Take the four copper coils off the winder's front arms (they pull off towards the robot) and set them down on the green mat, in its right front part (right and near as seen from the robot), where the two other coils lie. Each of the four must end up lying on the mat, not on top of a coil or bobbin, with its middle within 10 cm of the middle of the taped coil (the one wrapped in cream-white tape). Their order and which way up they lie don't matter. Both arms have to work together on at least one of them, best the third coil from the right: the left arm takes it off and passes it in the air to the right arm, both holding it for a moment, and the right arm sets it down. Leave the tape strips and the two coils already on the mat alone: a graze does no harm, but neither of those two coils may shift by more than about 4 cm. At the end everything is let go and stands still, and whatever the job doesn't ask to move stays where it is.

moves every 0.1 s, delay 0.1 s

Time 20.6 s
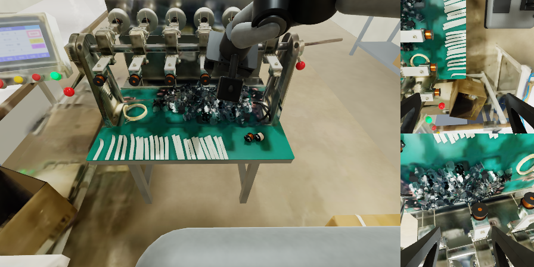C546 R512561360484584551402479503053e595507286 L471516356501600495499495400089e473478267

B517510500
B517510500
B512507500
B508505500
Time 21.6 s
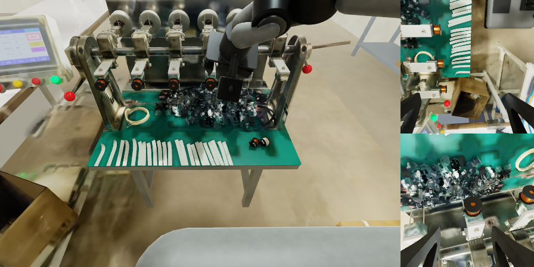C545 R510560360483584551402479503053e594506286 L470515355502600495500495400089e473477266

R494511510501498500500
R494513509500497500500
R493513508500497501500 Le490500499
R495509505 Le489500499
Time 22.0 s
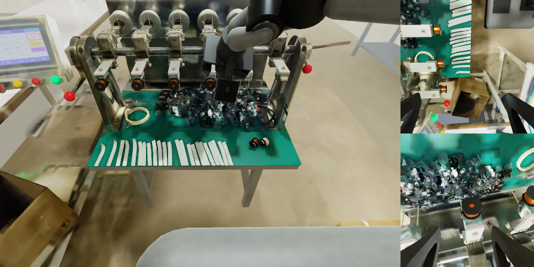C545 R509563363483584551402480501053e592508289 L470515355502600495500495400089e473477266

R494509505 Le488500499
R494511508500498500500 Le487500499
R493514509 Le487500499
R493514508499497501500 Le487500499
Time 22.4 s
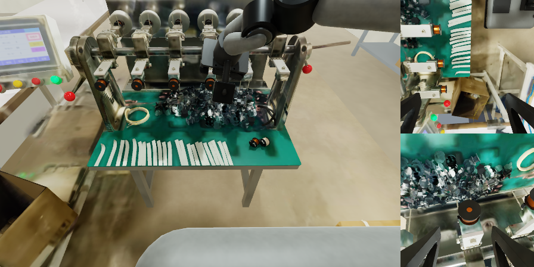C545 R508566366482584551402480500053e590510292 L470515355502600495500495400089e473477266

R494510505500497501500 Le486500499
R496511505 Le486500499
R495512506 Le486500499
R495515506 Le486500499
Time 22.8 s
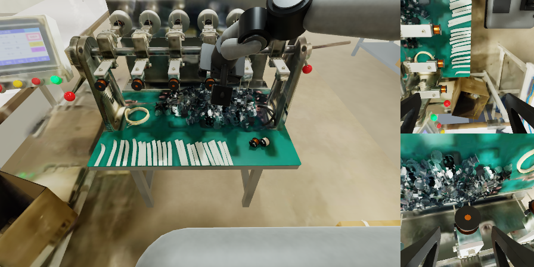C545 R506570369481584551402480497053e589513294 L470515355502600495500495400089e473477266

R495514505 Le486500499
R496513505 Le486500499
R497508503499499501460 Le488500499
R498505500499500500460 Le489500499
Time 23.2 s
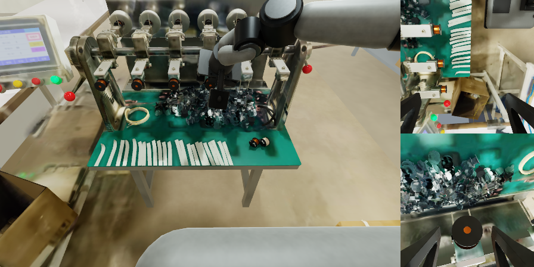C545 R505574371481584551402480497046e587515296 L470515355502600495500495400089e473477266

R498503499500500500463 Le489500499
R499502500500500500472 Le489500499
R499503500500500500472 Le489500499
R498502500500499500472 Le489500499
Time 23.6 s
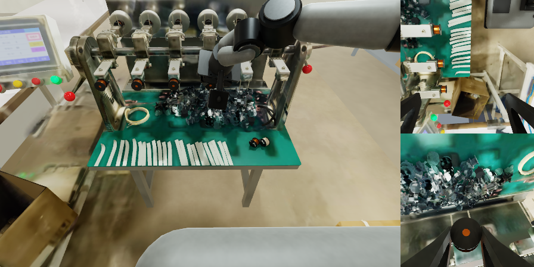C545 R505574372480584551402479497030e587515296 L470515355502600495500495400089e472477266

R498502498 L498507500504502502465e484497491
R498502496 L497512500508505505465e479494484
R499502495 L493514500510505505480
R499503492 L490514500510504505500
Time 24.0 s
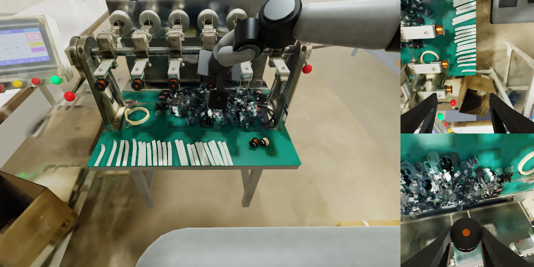C545 R505574372481584551402479497030e587515296 L470519355497600501495501400054e468475263

R498503488 L494510500511505505500
R498504485 L496511500510505505500
R498504482 L495511500509505505500e483499485
R503501487 L495511500509505505500e480501487
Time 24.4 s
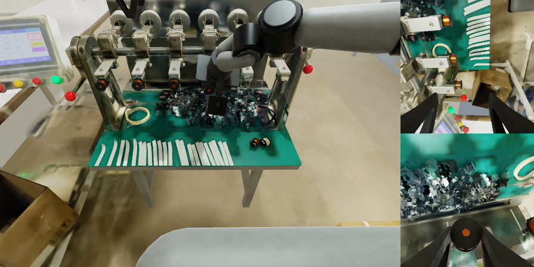C545 R504576367479584550402479496030e588515295 L468525355490598515488514402054e466474256

R504499488 L495510501510504503500
R503500489 L494511500507503504500
R508503493 L496508500507503504500
R513506496500500499490 L497506501508503504500e487502491
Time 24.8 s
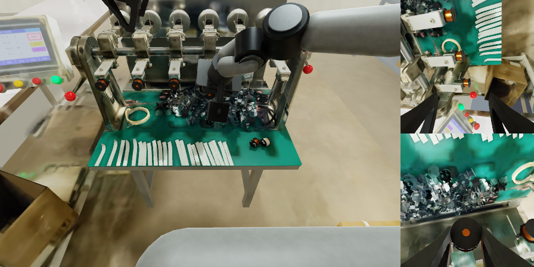C545 R504576362479584550402479496030e591514293 L467529355486595527480524405054e460474252

R515508497501499498490 L496509500507503504500e484503492
R513507496 L497509501508504503500
R507505496 L498509500505503502500
R509504500500499500490 L497506499503501502500
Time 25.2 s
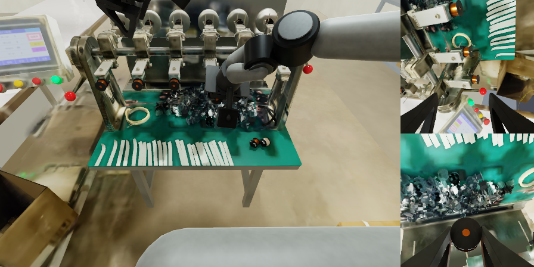C545 R510578360481584550402481496030e593513290 L466533355483592536474531409054e456474248

R510506502500498499490 L497503501505502502500e489504497
R514508503 L496505501505502503500e486504496
R515509502500498499490 L498506501505502502500
R516509503 L498509501505502502500
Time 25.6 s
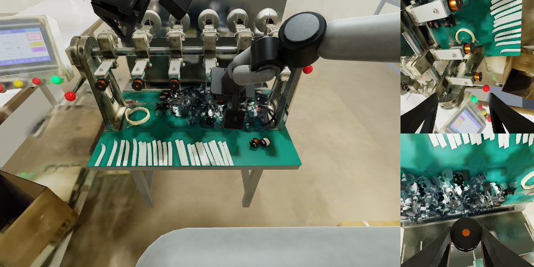C545 R513579360481584550402482493030e595513289 L464533355480588542471536411054e453475247

R516510503500499499490 L500508500505503502500
R514509502 L497507500504502502500
R514510502500499499490 L497505500504502503500e489505498
R514509502500498499490 L497504501505502503500e487505498
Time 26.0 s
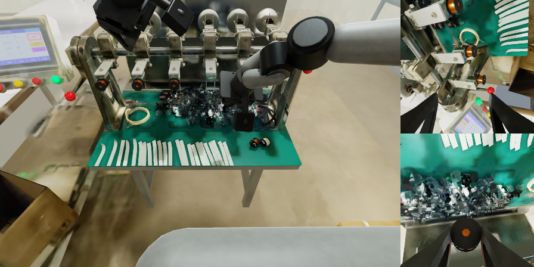C545 R518582361481585550402484491030e597513287 L464537355479586547467539414054e452475246

R515510502 L499506501505502501500
R515510502500499499490 L498509500504503502500
R516511502500499498490 L498509500504503503500
R515511501500498499490 L497507500505502502500
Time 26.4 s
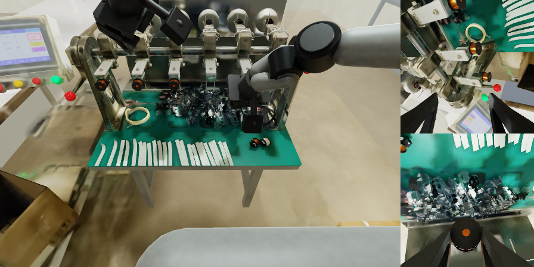C545 R523585362482585550402485489030e598514286 L464539355478582554462544418054e449477245

R514509502 L498506500505502502500e489506499
R515509502500499499490 L498506500504502502500e488507500
R515510502 L498507501504502501500
R515511501500498499490 L499508501504503502500
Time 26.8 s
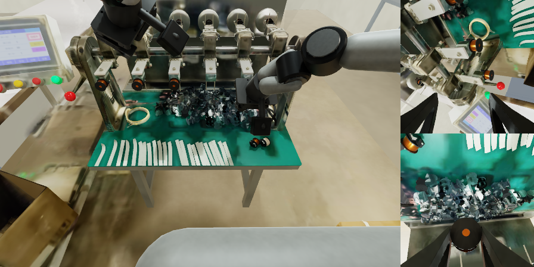C545 R528587363482585550402487487030e600514285 L462541355477577559459547422054e446478244

R515511501 L499508500505503503500
R515510501499499498490 L497509499505502503500
R515510501 L498507500504502502500e489507500
R514509501500498499490 L499505501504503502500e487508501
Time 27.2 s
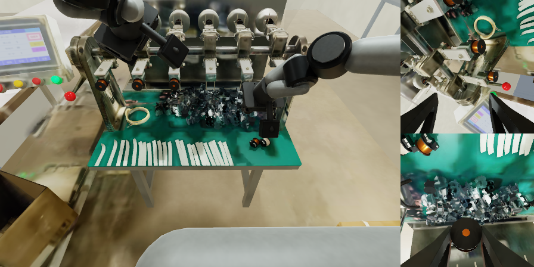C545 R533590364482585550402489485030e601515284 L462543356476572565454550427054e445478244

R515510501 L497509500504502501500
R515510501500499499490 L499509499504502502500
R515510501 L499508499504502502500
R515511500499498499490 L498508500504503502500
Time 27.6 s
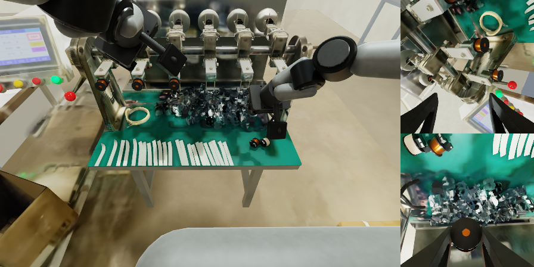C545 R538593365483585550402490483030e602515283 L461545356476568570450553431054e442480244

R516511501499498498490 L499508500504503503500e490508502
R516511501 L498509499504502503500e488509503
R513510500500499499490 L499510499503502501500
R514510500 L500507500504503501500
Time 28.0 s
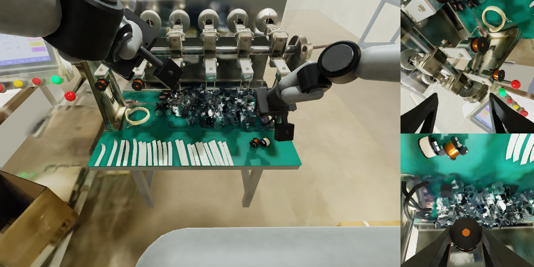C545 R543596366483585550402492481030e603516282 L460548356476563574446554436054e440482245

R515510500500498499490 L499506500505503502500
R516510500 L498510499504502502500
R516511500499499499490 L499509499504502502500e490509504
R515511500499498499490 L499509499504503502500e489510504
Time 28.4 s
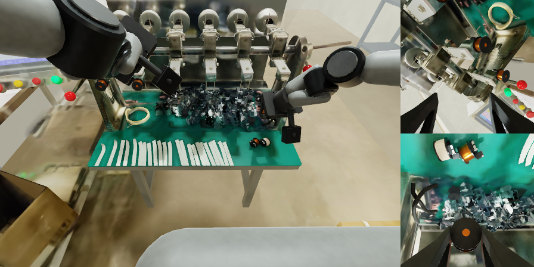C545 R548598367483585550403494478030e604517281 L460550356477557579442557442054e439483246

R515511500 L497511498504502501500
R514510500499499498490 L499506501505502502500
R515511500 L500509499503503502500
R514510500500498499490 L500509499504503503500e492509504
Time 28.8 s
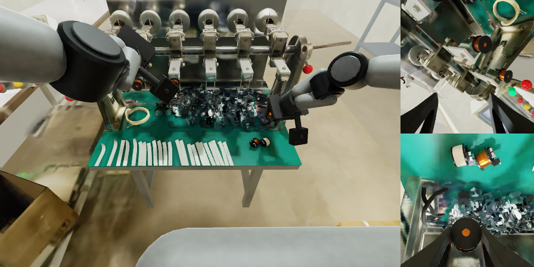C545 R554601368484585550403496477030e604518281 L458552356477552583439559446054e436485247

R514511499 L500509499504503503500e490510505
R515512500499499499490 L498512498503502501500
R515511500499498498490 L498507499505502502500
R514510500 L500508499505503502500
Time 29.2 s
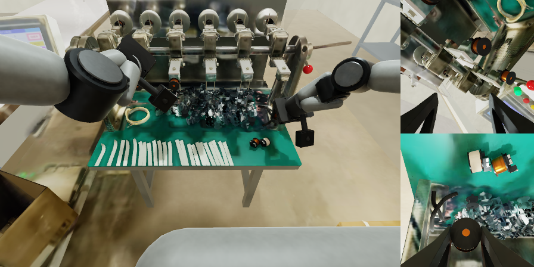C545 R559604368485585550403497475030e605519281 L458554356478545586435559453054e434488250

R510509500 L501510498503503502500
R511512499500499499490 L502509499504504502500e492510505
R511513500 L502509499505504503500e490512507
R512514500500499499490 L497514497504503502500
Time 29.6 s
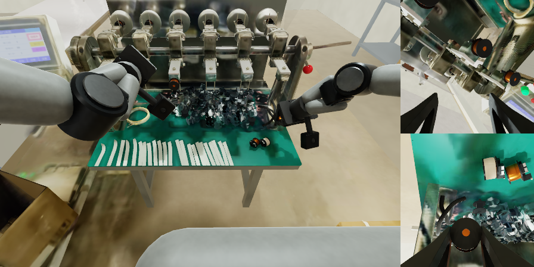C545 R563607369485586549404499472030e605520281 L458557356480539590430559459054e432490252

R512514500500498499490 L498510499505503502500
R510514500 L498511499505503503500
R506510500 L500508499503502502500
R503512500 L501508500504503502500e492512506
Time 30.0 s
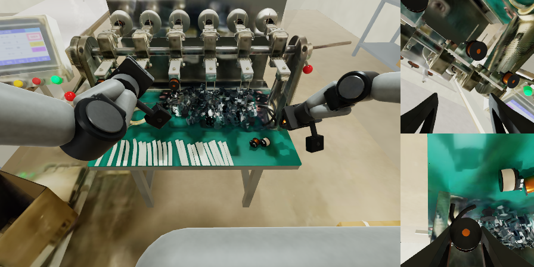C545 R568611370486586549404500471030e606522281 L456560356482532593427559465054e430493255

R501514500 L500507500507505503500e491515508
R502517500 L495515497505503503500
R500517500 L498511499506503503500
R499514500 L499510500504503503500
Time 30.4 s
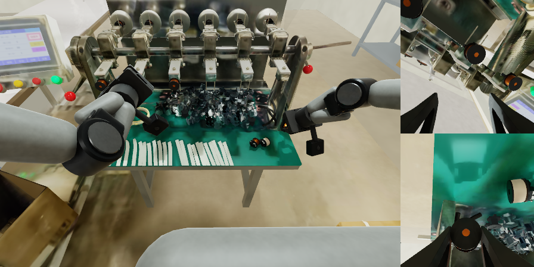C545 R570616370486586550404501472030e605524282 L455563356485523596423558474054e428497259

R498512500 L502510499504504503500e493513507
R497511500 L500508499505503502500e492515506
R498512500 L496512498503501501500
R498511500 L497507500504502502500
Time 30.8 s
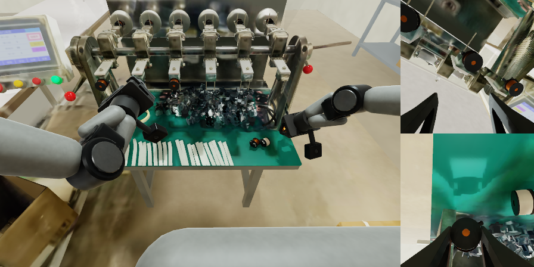C545 R570620370486586549404501472030e605527283 L456567355488518598420556480054e426502263

R498510500 L500505500504503502500
R497509500 L502506499503503502500e494512503
R497508500 L501507498503502502500e492513501
R497508500 L496508498502500501500
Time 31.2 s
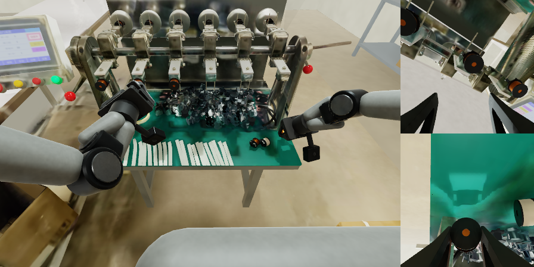C545 R570623370486586549404501472030e605529284 L456568355492512599417554487054e425505265

R498506500 L497504500
R498505500 L500502500502501500500
R498505500 L501503500503502501500e494511499
R498507500 L500504500504503502500e492514499
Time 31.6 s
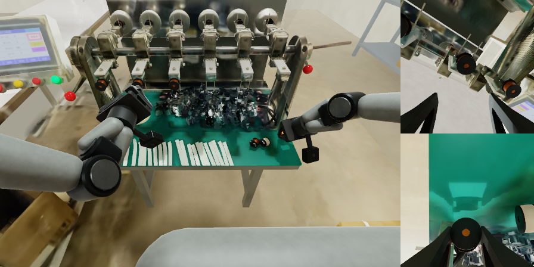C545 R570625370486586549404501472030e604530285 L455569355492509599416553489054e424508266

R498507499 L495508499502501501500
R498507499 L496509499502501501500
R497506500 L500504500504502502500
R497507500 L501504500504502502500
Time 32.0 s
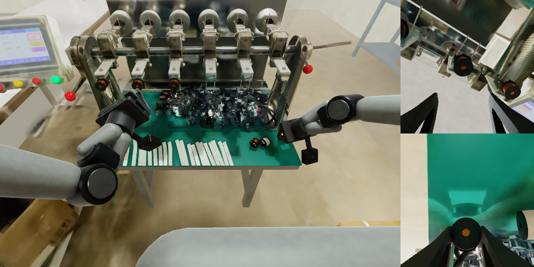C545 R570626370486586549404501472030e604531285 L453571355493505600415552492054e422512266

R498507499 L503505499504503501500e493515498
R498507499 L502507498503503501500e490517496
R498506500 L495509497
R498504500500499500516 L497506498
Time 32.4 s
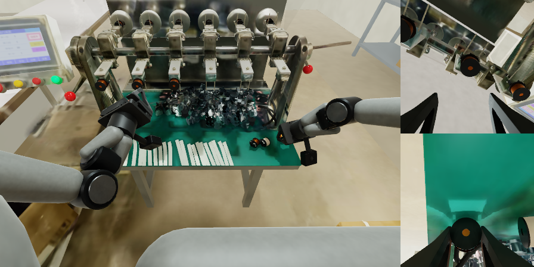C545 R570628370486586549404501472030e604532285 L455572356497499600414551498054e420516267

R497503499500499500516 L501503500
R497502500500499500514 L501502500
R498501500 L500503499
R498501500 L501502499
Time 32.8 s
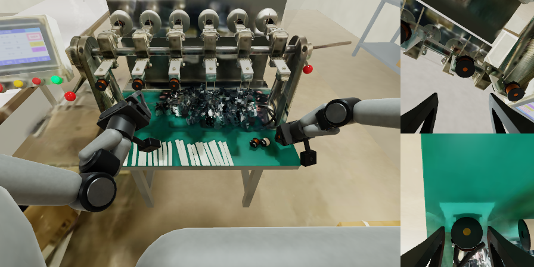C545 R570629370486586549404501472044e604532286 L454573355497499600414550498054e420516267

R498501500
R499502500
R498502500
R498501500
R498501500
R498501500
R498502500
R498502500
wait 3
L500502506501501501500
L500503512
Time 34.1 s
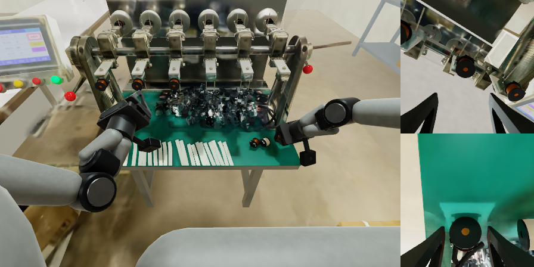C545 R569629371486586549404501471044e604532286 L454573355497499600413550498054e420517267

L500504515
L503504515
L501504508e497509500
L501504508e496509500
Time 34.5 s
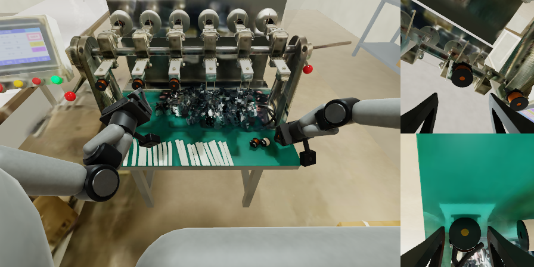C545 R569629370486586549404501471044e604532286 L454574361498498600413549499054e420519269

L498506510
L498506513
L499503511
L502502511
